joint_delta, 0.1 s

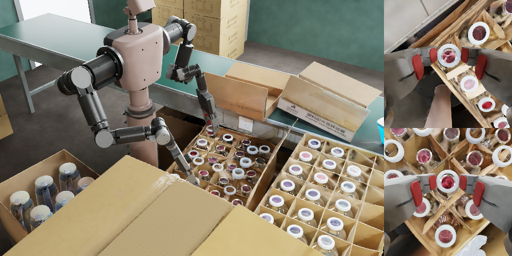R joints -58 81 -145 77 -147 67 -6, 435 -122 32, 23 32 -92, 80 -60 -1, 55. L joints -80 -103 154 -119 35 129 -101, 266 329 34, 12 20 -97, 84 -55 -1, 55. Camera 1226 -1293 1319, -47 68 -56, 83 56 0

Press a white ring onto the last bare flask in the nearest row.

R500500500500500500500499 L503486491508508498508499
